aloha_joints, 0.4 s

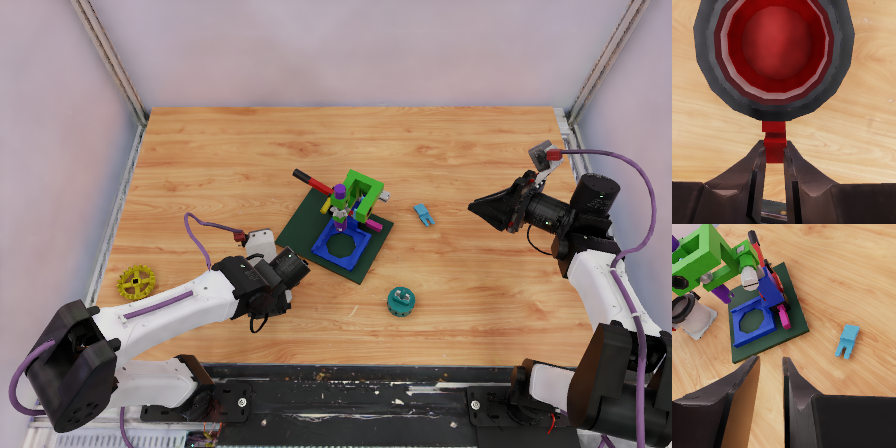R joints -13 70 40 7 -64 4, 322 -223 214, 60 78 -17, 68 -61 -41, 19. L joints -48 70 40 -44 -26 -57, 180 176 67, 48 12 -87, 22 -98 -1, 13. Camera -172 22 954, 52 2 -86, 1 -100 -2
[-0.834, 1.228, 0.695, -0.775, -0.454, -0.987, 0.15, -0.234, 1.221, 0.699, 0.126, -1.111, 0.061, 0.22]

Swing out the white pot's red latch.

[-1.071, 1.234, 0.542, -0.619, -0.839, -1.215, 0.00, -0.234, 1.221, 0.699, 0.126, -1.111, 0.061, 0.21]
